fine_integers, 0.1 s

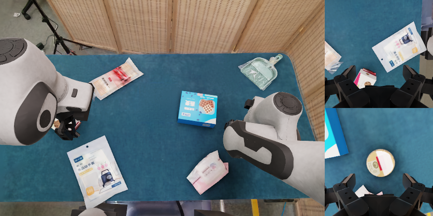R 369 -295 110, 1 1 -100, -29 -96 -2, 85. L 329 259 307, -2 0 -100, -100 0 2, 85. Camera 140 -8 904, 38 3 -92, 7 -100 0
36890,-29526,11043,-30918,4528,-187,8495,32850,25872,30708,22099,-22136,-234,8499

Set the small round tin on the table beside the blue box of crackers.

37339,-29864,6189,-31378,2047,17,8495,32850,25872,30707,22099,-22136,-234,8499
